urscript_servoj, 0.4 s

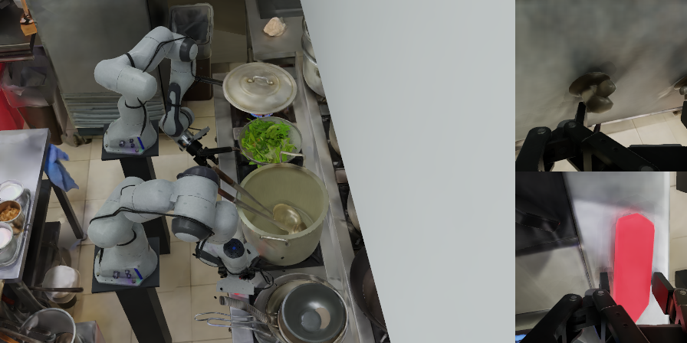R joints -31 43 18 -151 10 191 -106, 356 -332 19, 4 17 -98, -98 21 0, 45. L joints 58 88 -4 -110 -93 122 -15, 307 360 -162, 68 -58 -46, -34 -80 50, 88. Camera 321 -1318 1968, 7 61 -79, 99 -11 0
servoj([-0.5348, 0.7549, 0.3104, -2.6316, 0.1735, 3.3390, -1.8546]) # right
rq_move(125) # right
servoj([1.0062, 1.5382, -0.0665, -1.9231, -1.6195, 2.1265, -0.2545]) # left
rq_move(0) # left

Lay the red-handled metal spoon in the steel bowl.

rq_move(243) # right
servoj([1.0037, 1.5395, -0.0712, -1.9283, -1.6081, 2.1165, -0.2547]) # left
